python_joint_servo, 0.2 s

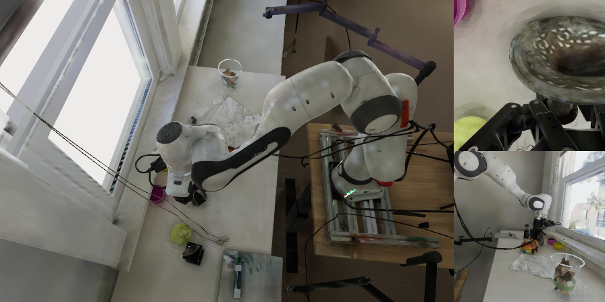R joints -1 18 16 -102 7 115 -118, 584 182 27, -14 17 -98, -77 -64 0, 41. Camera 464 476 974, 3 -45 -89, -100 -6 -1
arm.servo_j([-0.022, 0.311, 0.281, -1.788, 0.127, 2.008, -2.056])
arm.gripper.move(0.041)

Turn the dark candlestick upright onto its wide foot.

arm.servo_j([0.023, 0.253, 0.273, -1.868, 0.006, 2.100, -1.961])
